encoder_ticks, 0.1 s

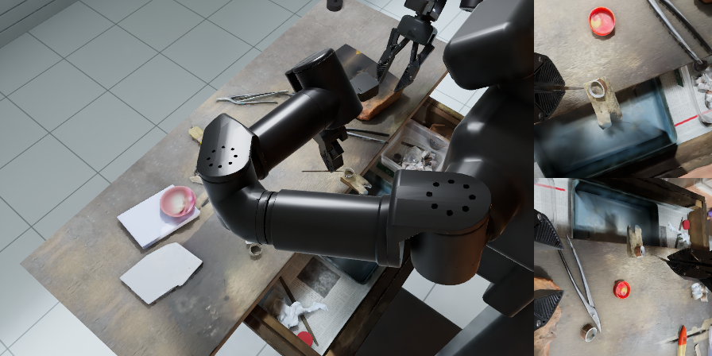R joints 18 -67 -13 -119 -18 14 78, 319 -264 131, -3 65 -76, 100 4 -1, 41. L joints -81 26 -92 -123 31 75 -52, 296 -12 81, -18 -14 -97, -93 34 12, 4. Camera -15 588 1026, 36 -42 -83, -76 -65 0
2257,1289,1898,696,1838,2206,2930,41,1121,2339,1005,649,2399,2897,1454,4

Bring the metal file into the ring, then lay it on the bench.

2257,1289,1898,696,1838,2206,2930,42,1124,2335,1004,652,2400,2898,1459,0
